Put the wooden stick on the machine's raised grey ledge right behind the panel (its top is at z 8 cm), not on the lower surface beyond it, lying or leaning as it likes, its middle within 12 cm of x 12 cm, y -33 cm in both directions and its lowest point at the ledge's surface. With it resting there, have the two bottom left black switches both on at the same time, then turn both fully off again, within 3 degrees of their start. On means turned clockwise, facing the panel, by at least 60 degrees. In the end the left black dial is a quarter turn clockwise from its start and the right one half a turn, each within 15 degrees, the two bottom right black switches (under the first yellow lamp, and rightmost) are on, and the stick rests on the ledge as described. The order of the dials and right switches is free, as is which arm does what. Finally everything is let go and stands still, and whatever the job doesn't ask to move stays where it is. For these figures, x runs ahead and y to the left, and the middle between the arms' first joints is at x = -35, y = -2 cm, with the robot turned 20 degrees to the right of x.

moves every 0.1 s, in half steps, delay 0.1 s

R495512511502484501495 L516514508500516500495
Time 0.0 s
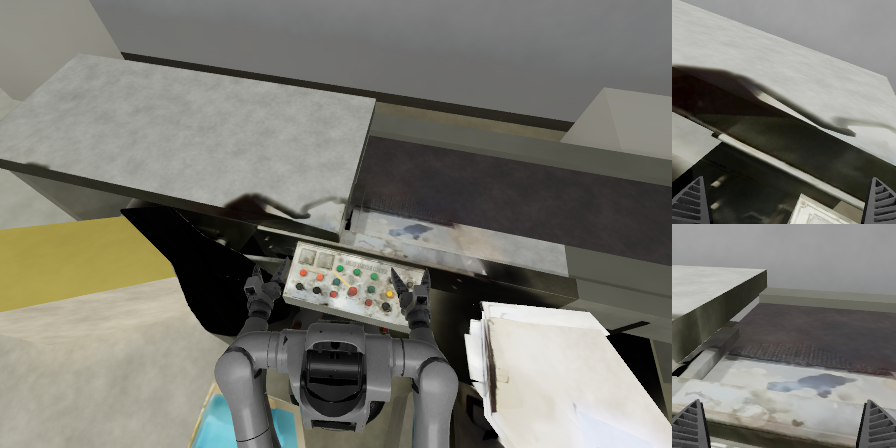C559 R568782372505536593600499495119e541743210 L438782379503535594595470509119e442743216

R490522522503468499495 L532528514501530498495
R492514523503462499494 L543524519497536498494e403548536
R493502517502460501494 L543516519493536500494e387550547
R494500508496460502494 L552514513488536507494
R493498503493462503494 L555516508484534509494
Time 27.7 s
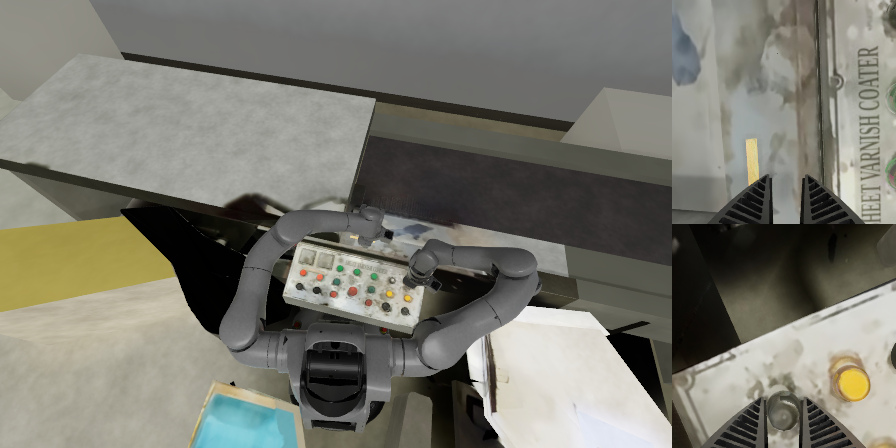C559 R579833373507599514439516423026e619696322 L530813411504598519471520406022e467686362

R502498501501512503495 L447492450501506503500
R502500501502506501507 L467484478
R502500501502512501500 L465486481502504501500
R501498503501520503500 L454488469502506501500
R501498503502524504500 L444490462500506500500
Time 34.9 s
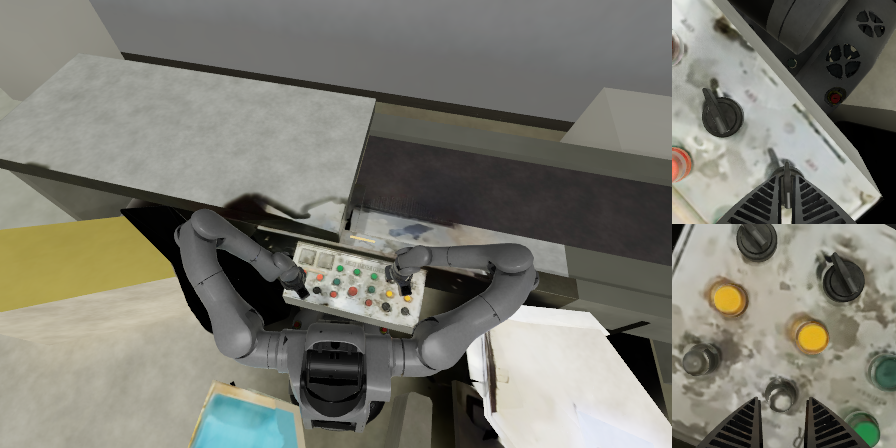C559 R558827378501598522402505482034e617694325 L456834372503599515417511445009e417673358

R507504493498486496500 L501500498500506500500
R506502499 L501498496
R506502499 L500496500
R504502498
R504502498 L499496502
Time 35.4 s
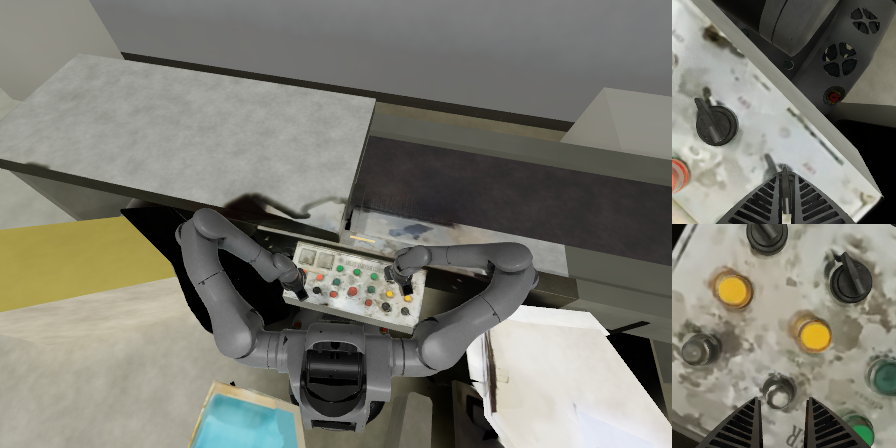C559 R558827378500598522403506475034e617693325 L456834371504599515415511448008e418673358

L501496503
L501496503
hold
hold
hold
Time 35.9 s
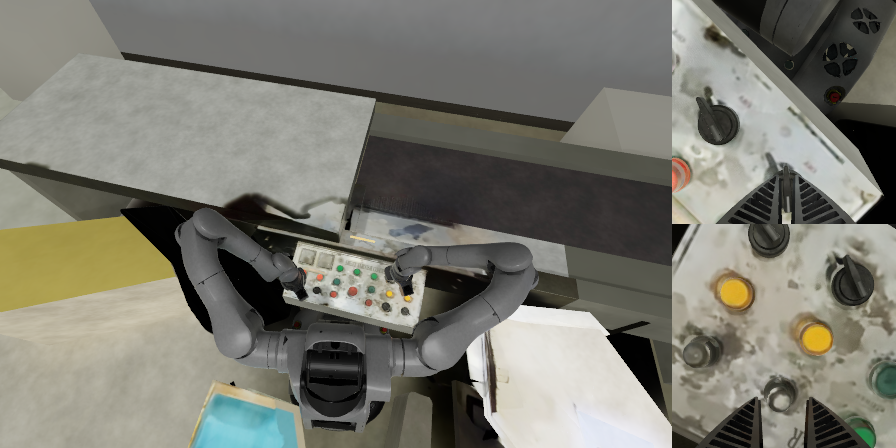C559 R559828378501598521403506475034e617693326 L456833372504599515415511448008e418672358

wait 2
R507500497499490494500 L496498502
R513502495498480489500 L494494508
R509500497498444484500 L497494508502506501500
R503500499496410481500 L497498508501512503500
R503498495494398477500 L499500504501522503500e503498499
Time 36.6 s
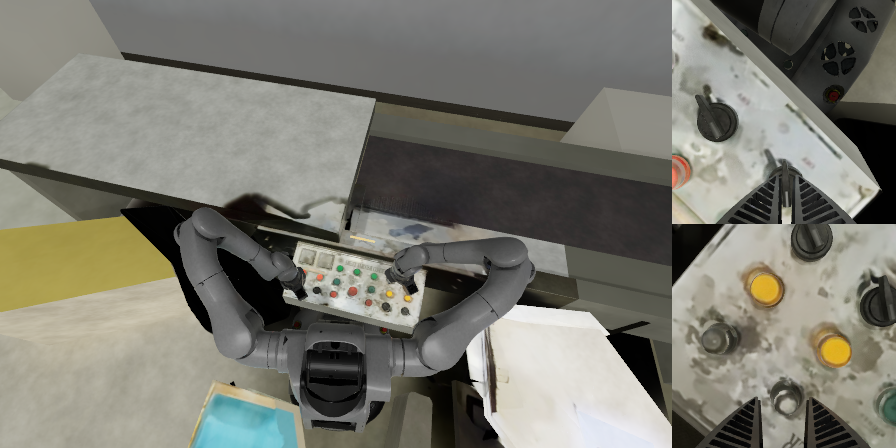C559 R560828378502598521416513448034e614690329 L456833372504599515414511451008e419671358

R503498495497398476500e473478530 L498498506501528506500e503496499
R502508494497434483500e485496519 L498498503501526506500
R498514496497472493500 L497500505502522504500
R497518498497486498500 L498500506502518504500
R497516498498490499500 L498500506501516503500
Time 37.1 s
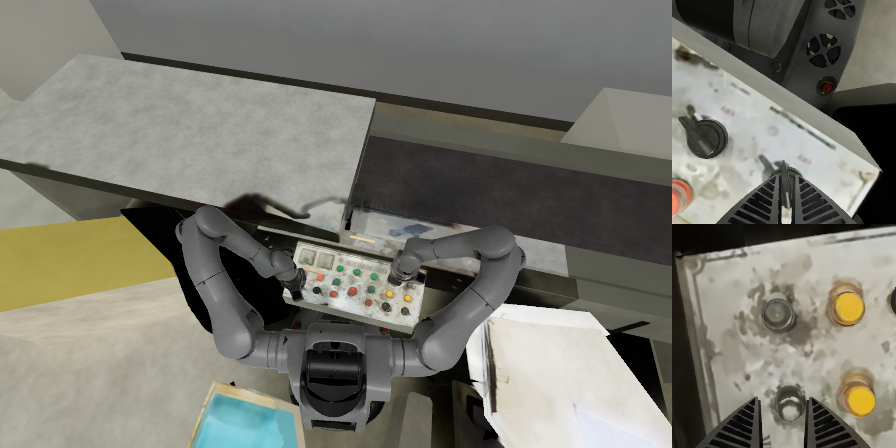C559 R561829378503598521464521409034e608686335 L456833372503599514405507471008e421669358

R498514496498490499500 L498500506502514501500e489504498
R495514497498490499500 L498498506502512501500e485506497
R494510498500494500500 L501500503502506501500
R492510497 L501502503502522504500
R493512500 L501502503503540507500
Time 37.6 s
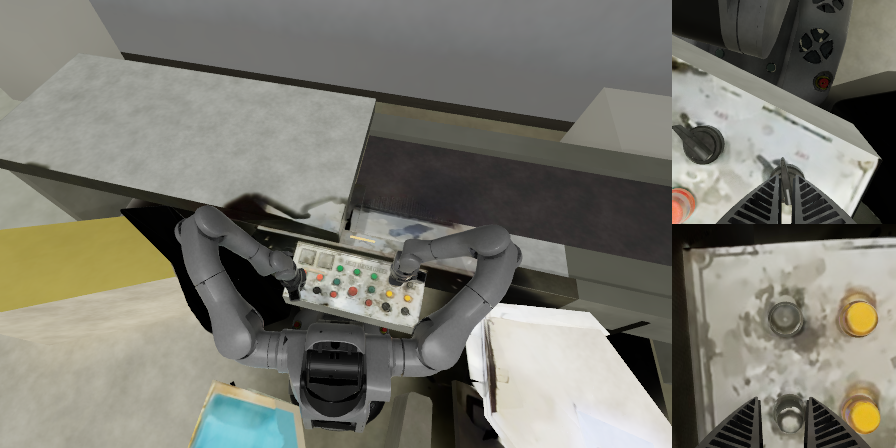C559 R562831378504598521470521407034e607687337 L456832372504599515402506481008e421669357

R493508500 L501500503502548508500e516492501
R493504500 L499498504502548508500e510494499
R491504499 L499498504501540506500
R491504499 L501500506501534506500
R493502500 L501500506502524504500
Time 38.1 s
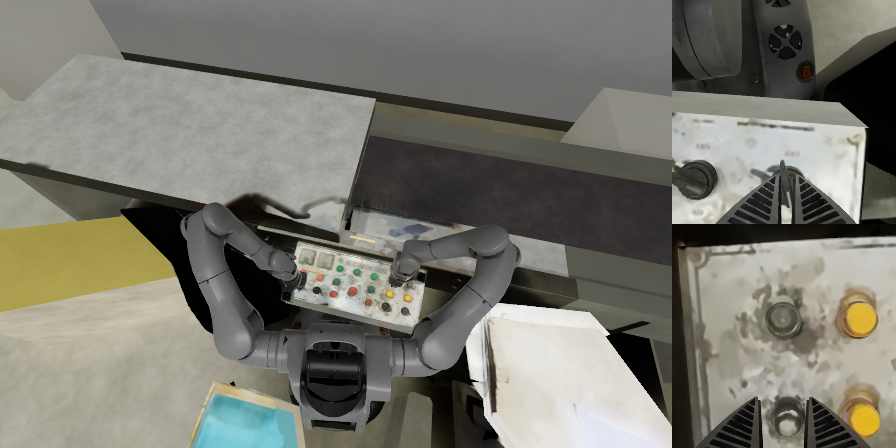C559 R562833378504598520470521407034e607687337 L456833372503599514402500522009e426667358

R492502502 L501500506502518501500e482506498
R494502501 L502498504502510501515e475508498
L502500504500502500515
L503504499500500500508
L503504499
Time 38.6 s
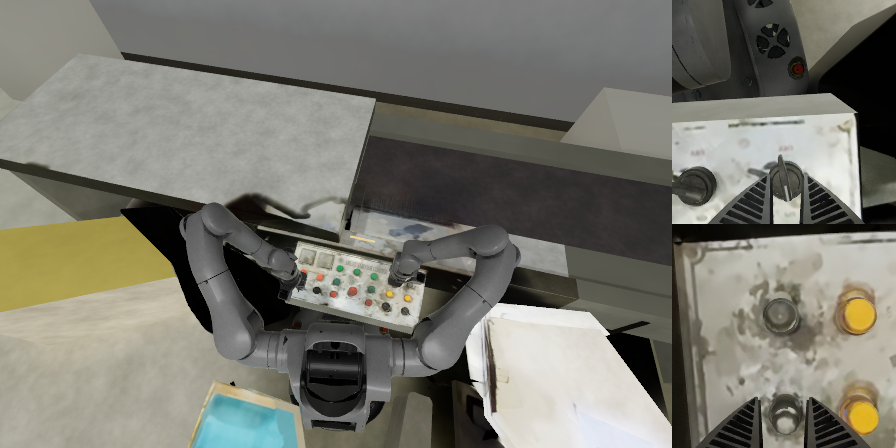C559 R561833378503598520470520407034e607688337 L456832373503599515404498529022e425667358

L503504499
L504504498
L504504498
hold
hold
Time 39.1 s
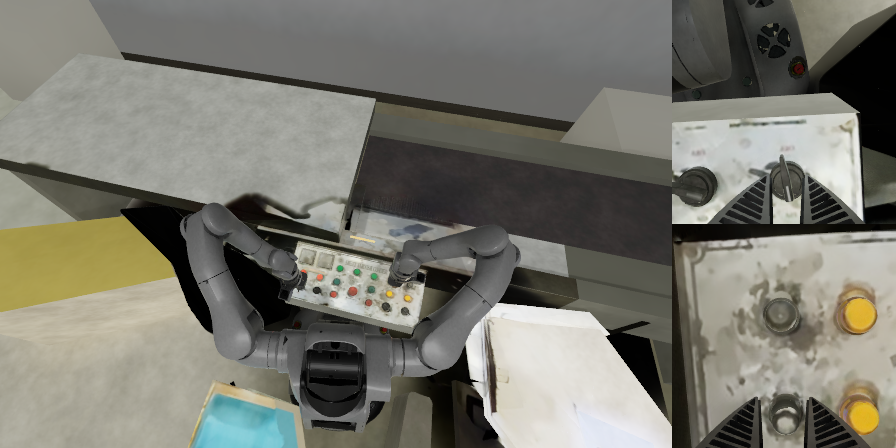C559 R561833378503598520470520407034e607688337 L456832373503599515404498529022e425667358

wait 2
R496498499 L499488497498484496500
R491496499 L502474494498468492500
R494498494498500499495 L510472499499462490500
R500500493498500499495 L518476502499460490500e434512480
R503502492498500499494 L528482502499460490500e437526486
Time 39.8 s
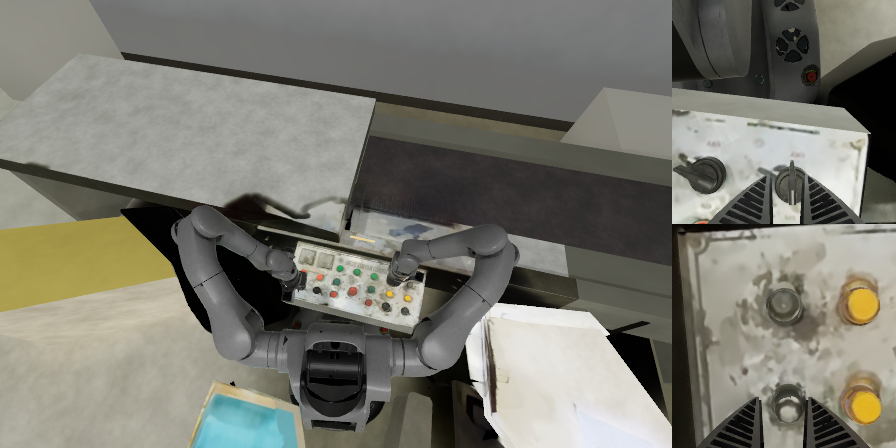C559 R559832379503598521470521407032e606688338 L457829372505599514400503509022e419667356

R504502493498500499494 L532494488495458489500
R505500496499506502494 L536500483494460491500
R507500497499514502494 L538502482496460492500
R506500499501524503494 L537506481494460491500e482546509
R506500499501530506495 L535510480494462491500e483548510
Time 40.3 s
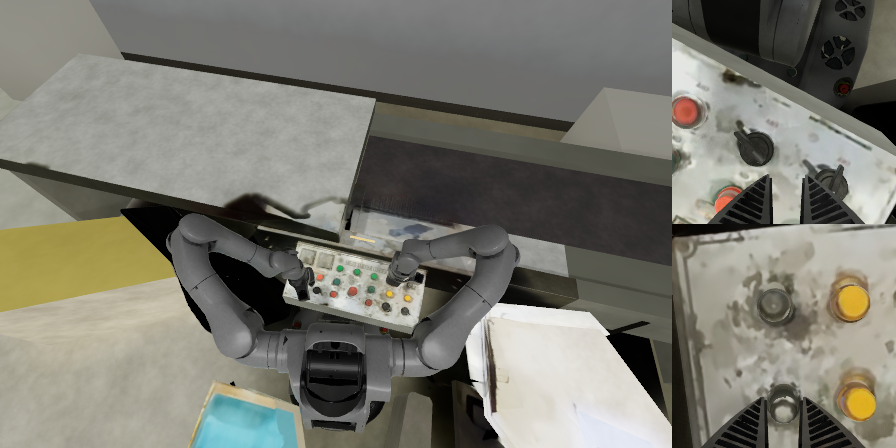C559 R559832378502598521464520409025e607688337 L467827371508599515404512474022e410674355

R504500498500534507507 L529512481493460493500
R504500498500534507500 L525514481493462493500
R504500498501522503500 L513512485493478496500
R504502498499524504500 L508514488493476496500
R504502498500530507500 L511514495494466494500
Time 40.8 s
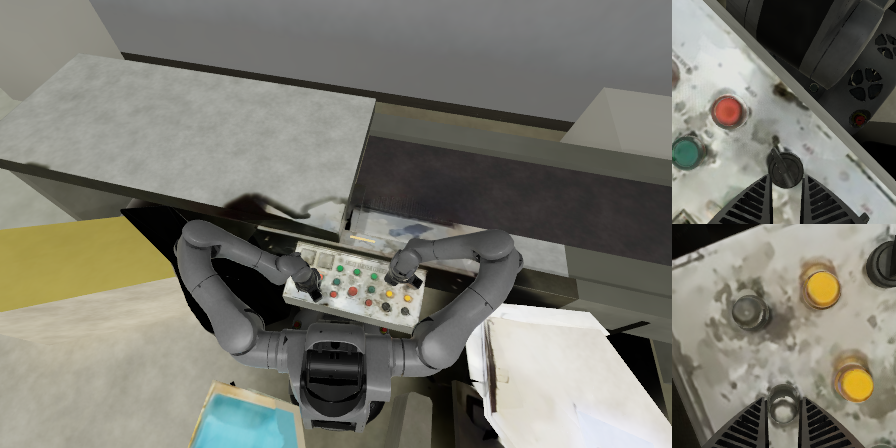C559 R559832378503598521441518421025e610692335 L474828368511599513417516447022e408684357

R504502498499520504500 L503514495496476495500
R502502497501516503500 L497516491497482498500
R502500497501520503500e511518488 L499514494497480498500
R502500497501520503500e512518486 L499514494497480498500
R502502497499516504500 L496514495497482498500
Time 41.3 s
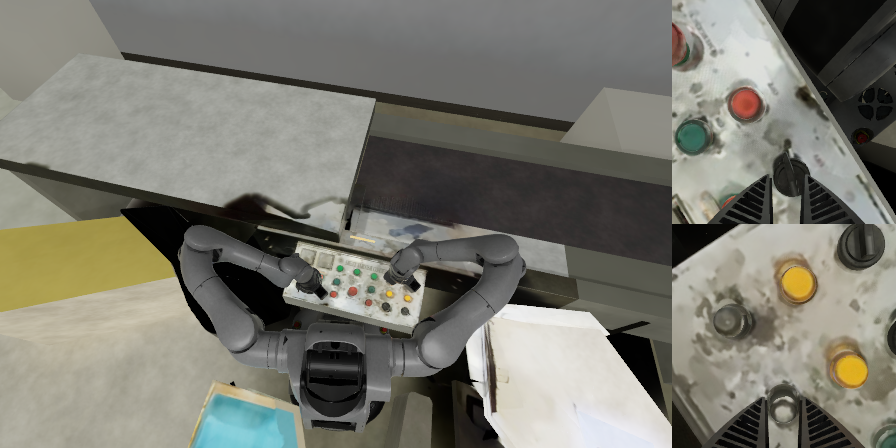C559 R559832379503598521427517434024e612695332 L475831368511598514430518431022e406691358

R502502497498524506500 L498512496497490498500
R502502497500534507500 L498512496
R502502497502538508500 L500508500
R502502497502538508500 L501504498
R501502496500536507500 L502502497
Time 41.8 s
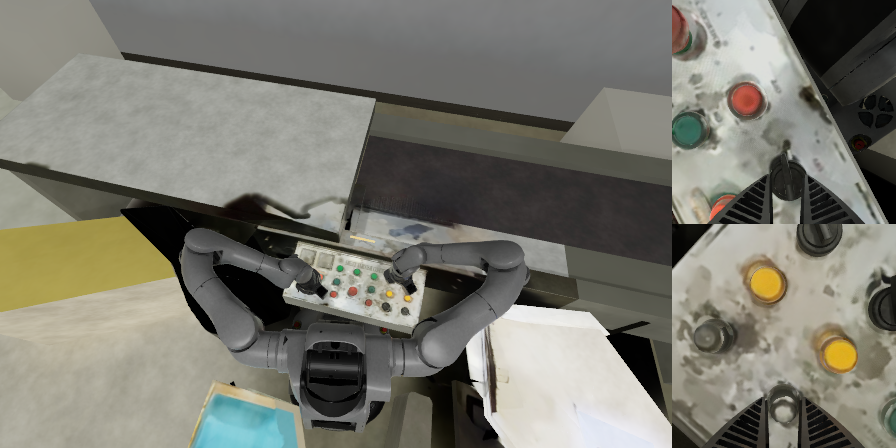C559 R559832379503598521412512455024e615698329 L475833368511598513434518427022e405694357

R501500496500536507500 L501502496
R501500496500536507500 L501502496
R501502496502538508500
R499502497502538508500e515528474
R499502497501538510500
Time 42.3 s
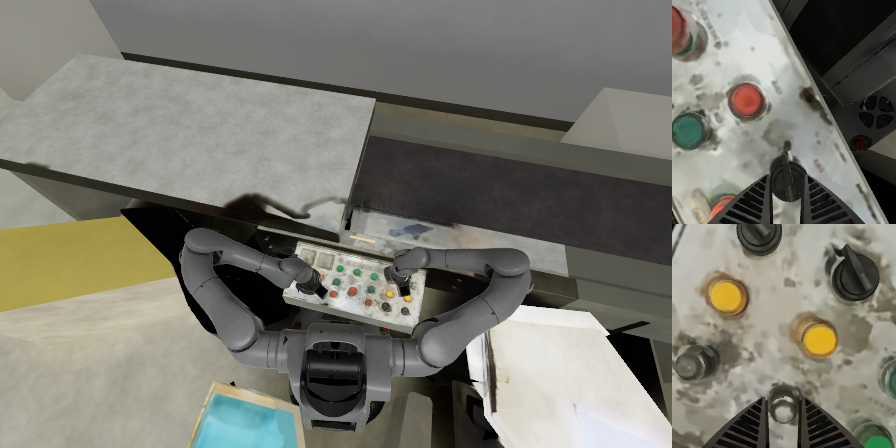C559 R560832379504598521401506489024e618702324 L475833368512598513434518427022e405694357

R499502494499536509500
R498502496500536507500
R498502496502538508500
R498500496501538510500
R498500496501536510500
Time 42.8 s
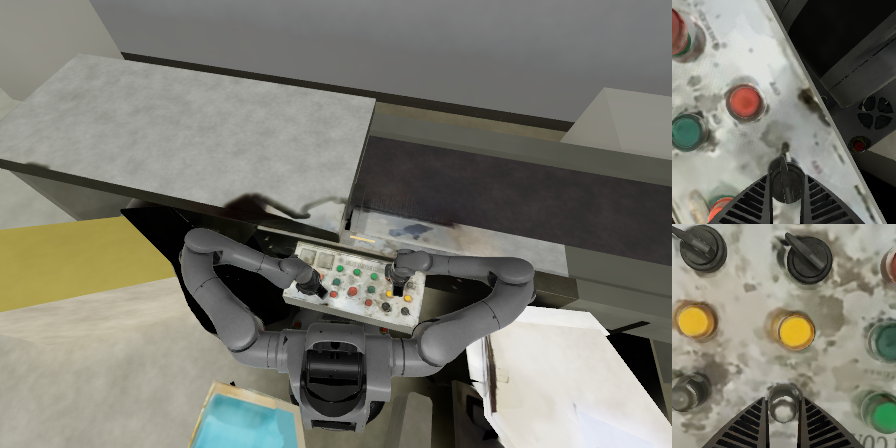C559 R560831379504598521402500519024e620707320 L475833368512598513434517426022e405694357

R498500496502534508500
R498502496501526506500
R496502495499518504507
R495502497499510504514
R497502498499504502513
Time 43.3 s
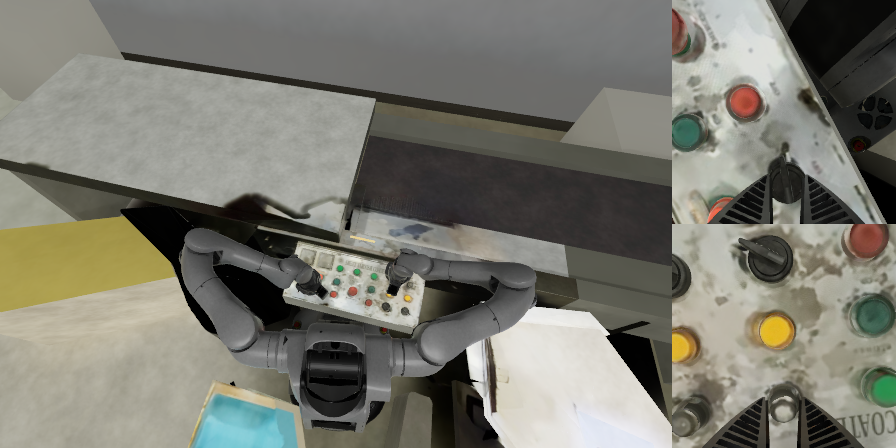C559 R560831379504598521409495540026e621709317 L475833368512598513434517426022e405694357

R497500498499500502508
hold
hold
hold
hold
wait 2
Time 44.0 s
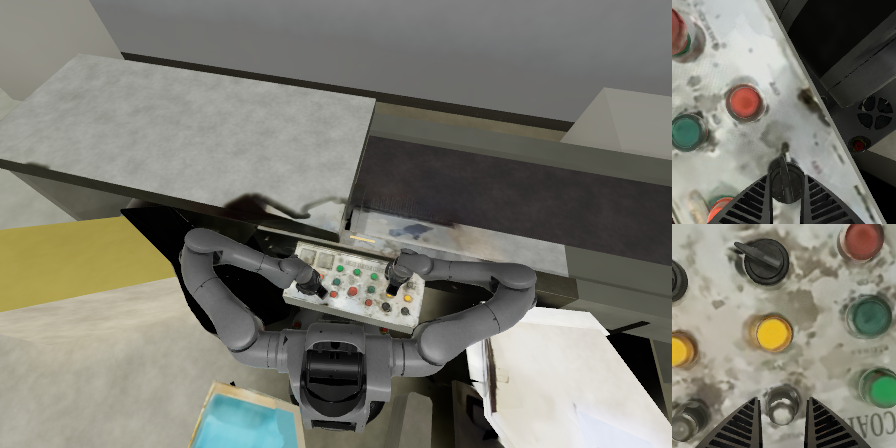C559 R560832378503598521409494541035e621709317 L475833368512598513434517426022e405694357

hold
R500484493499486497489 L502502501
R499466487499470494489
R493470478501464491494 L500502500502506501487
R490482469501464491500 L500502500502512501487
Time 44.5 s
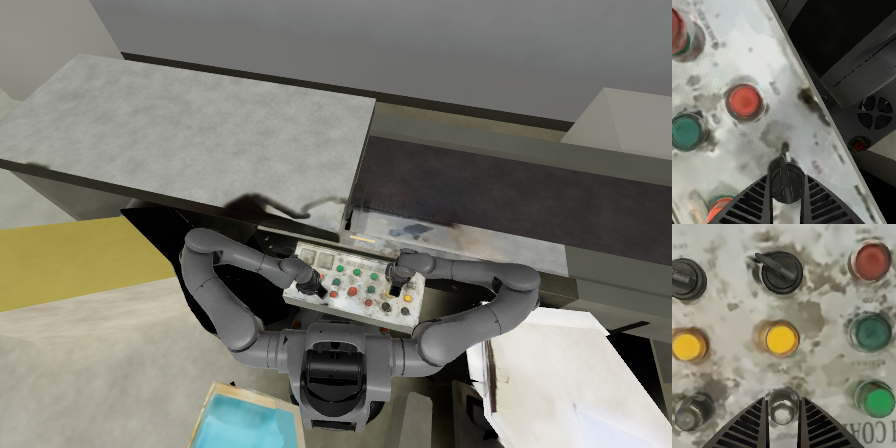C559 R559827375503598521403497526024e622707315 L475834367512599512434517427015e405693358

R483498450498462492500 L503496507503524502494
R481504442500462493500 L498496503504532505500
R479510435500464493500 L497494505506540506500
R478510437500466493500e496490509 L498494506506544509500
R486508457499478494500e494486516 L498494506506532506500
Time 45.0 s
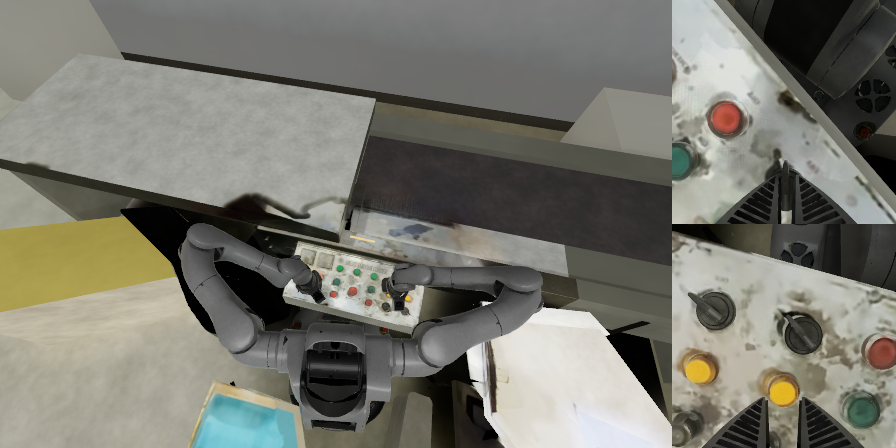C559 R555829361503598520400503497024e622706314 L475834367512598512417517447009e408689359

R486504471501478496500 L498494506504530505500
R487508472503476495500 L497494508504534505500
R486510467501478496500 L498494511506532506500
R492508476498486496500 L498494511505520503500
R495512482499482494500 L498494511505524503500
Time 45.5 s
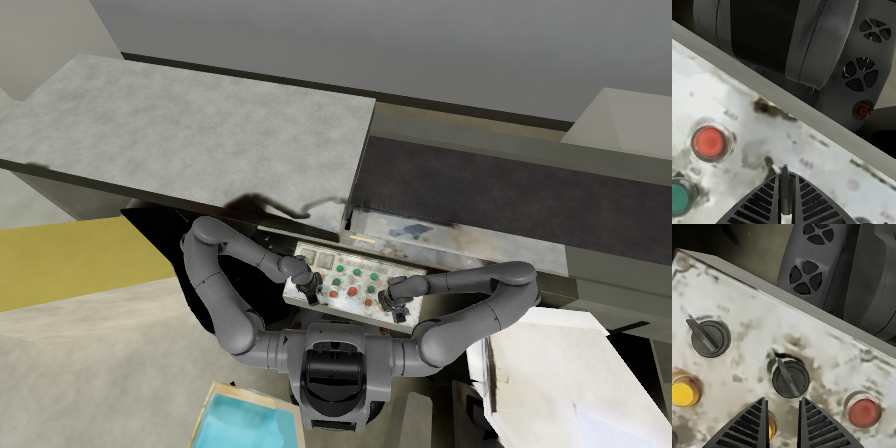C559 R551831353502598521403507479024e621705317 L475834367512599511405515471009e414683360

R496514485499476494500 L498494511507532504500
R497514483499476494500 L499494512506532506500
R498510492499486497500 L499494512505520503500
R498510496499486497500 L500494514505518503500e504492498
R500512500499482497500 L500494514505524503500e506490499
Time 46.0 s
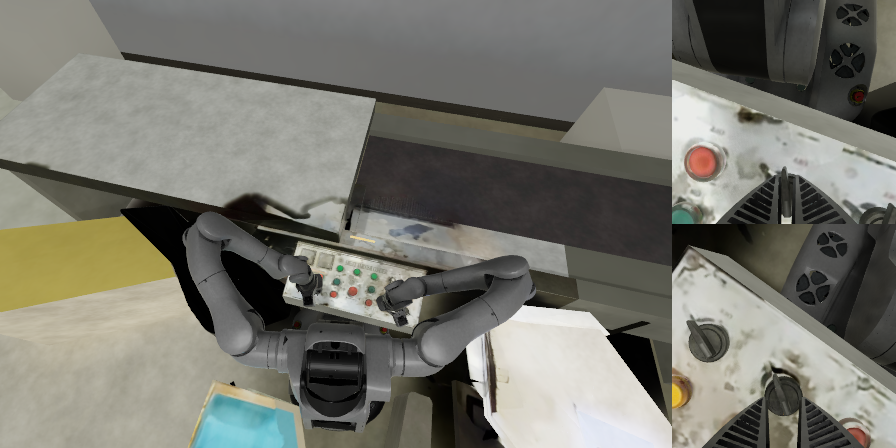C559 R550833350503598520407510464024e619704321 L475834367511599511401512493009e418680361

R500514500499482497500 L499494512505526503500
R502512501501482496500 L499494512505526503500
R500508500501488496500 L501494513506516502500
R500508500 L500494514508528503500
R501508503 L500494514508544506500
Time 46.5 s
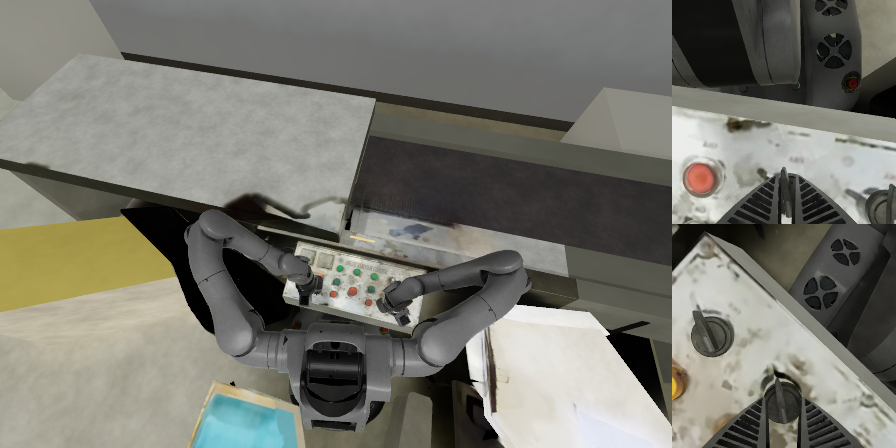C559 R551836350503598520413512453024e617704325 L475834367511599511402509517009e421677361

R498504503 L502494516508544506500
R497502505 L503494514507538504500
R497500505 L503494514505528503500
R497500505 L505494513506520502500
R497500505 L505494513504498498500e485504497
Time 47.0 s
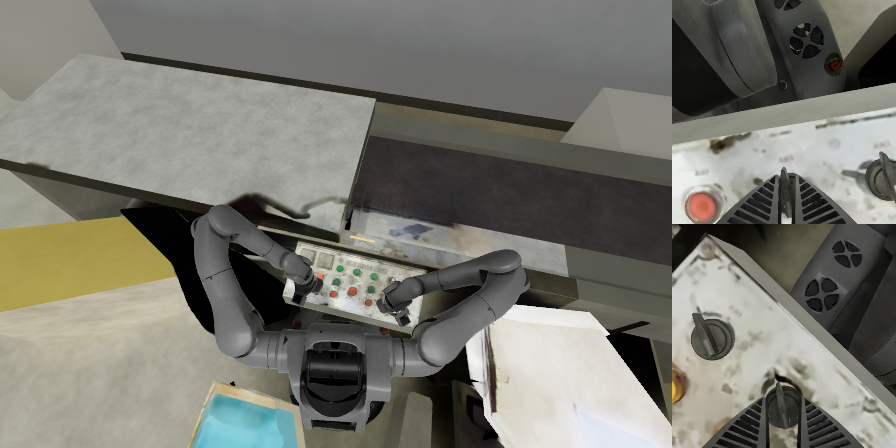C559 R551836350503598520413513453024e617704325 L475834367510599511410505543009e426674361

R497500505 L505494513501480496500e468512498
R497500505 L504496508499484497500
hold
hold
hold
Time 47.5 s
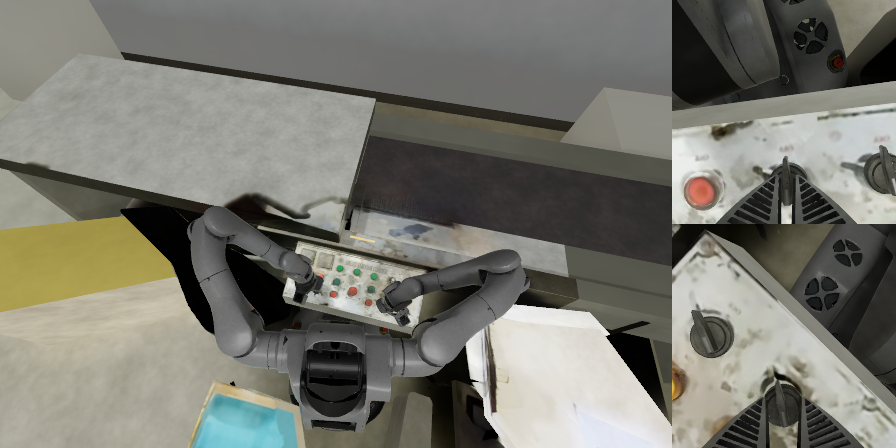C559 R551836351503598520413513452024e617704325 L475833369511599512407506537009e423675361

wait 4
R500500500501506503486 L500500500498488499500
R500500500501512503486 L500500500498476496500
R501500496499522504495 L500500500496460495500
R503500492498530506500 L500500500494448494500
R502500494499540509500 L500502500494442491500
R502500494501548510500 L498502499494440491500
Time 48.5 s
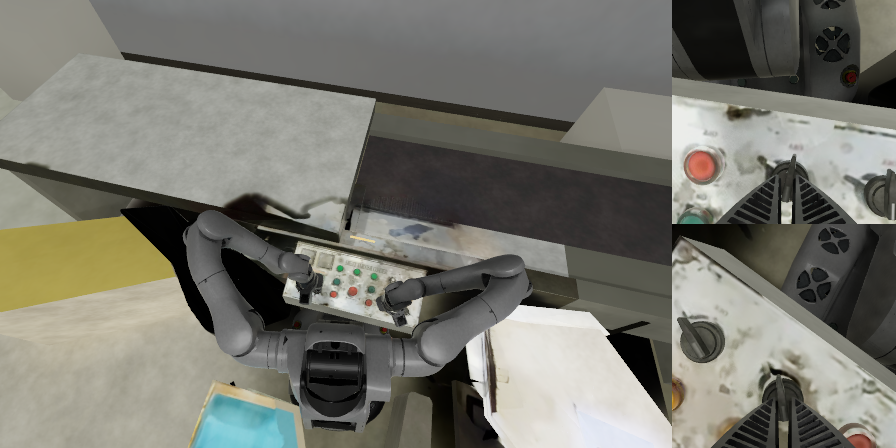C559 R550836352502598521404508472009e619707321 L475833369511599512401511500009e417680360

R502502494501552510500 L498502499494440491500
R503502492501552510500 L499502497494442491500
R501502491499552512500 L499504497494448494500
R501502491499552512500 L499504497494452494500
R499502490499552512500e503514485 L499504497494456494500e468544490
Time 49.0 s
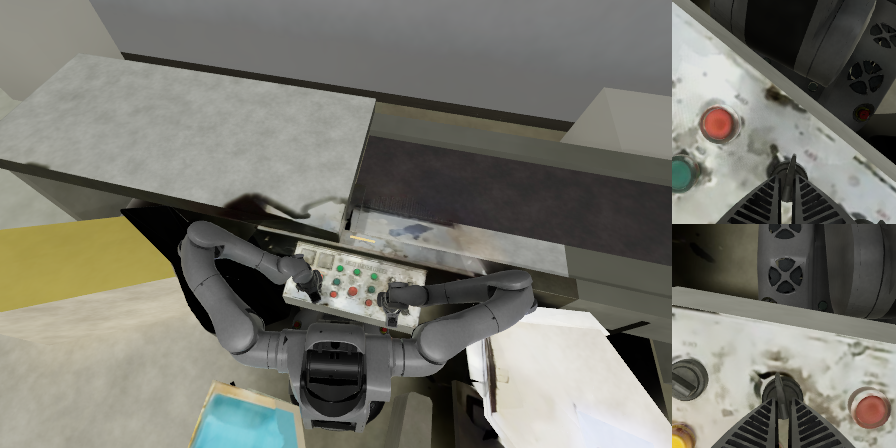C559 R551836352503598522401500513009e622713313 L475833369511599513412516455009e409688359

R499502490499552512500e500512493 L499502497494458494500e471544490
R498502492499550512500 L499504497496462495500
R497502491499550512500 L499504497496466495500
R497502491499542509500 L501504498496468495500
R495504489499534509500 L501504498496468495500
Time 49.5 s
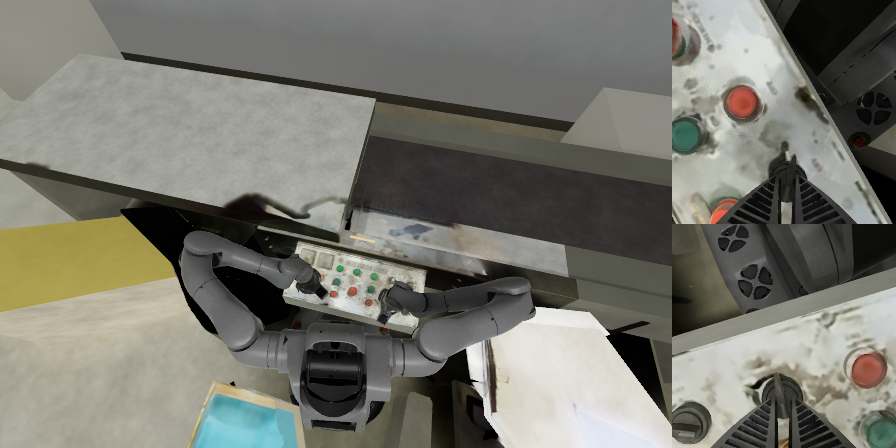C559 R552836352504598522417491555009e623717310 L475833368511599513434517427009e403697357

R495502489498524506500e497500512 L501504498498472496500
R495502489498518506500e496494517 L499504497498474496500
R498498496501508503500 L499504497498478496500
L500504500498480496500
L500504500499480497500
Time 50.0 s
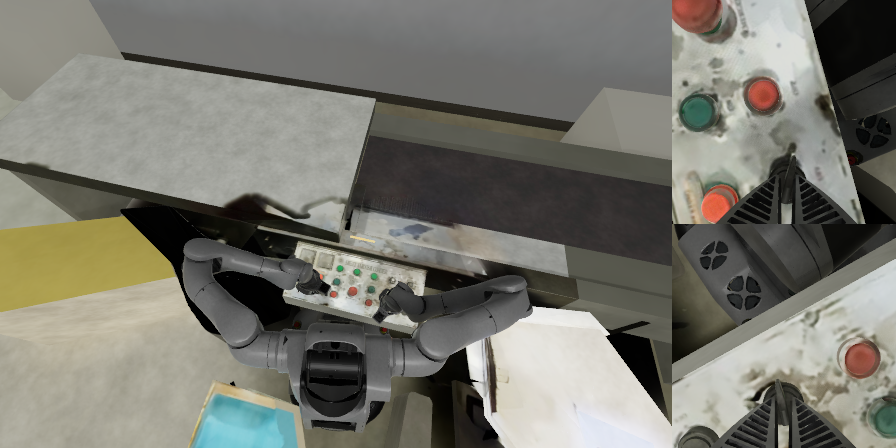C559 R551836351503598521428488568010e622718312 L475833368511599513455516412009e400704355

L500504500499480497500
Re496488517 L498504499499482497500
Re495486518 L498502499499482497500
R501498503500500500514 L500502500498490499500
R500500500500500500514 L500504500
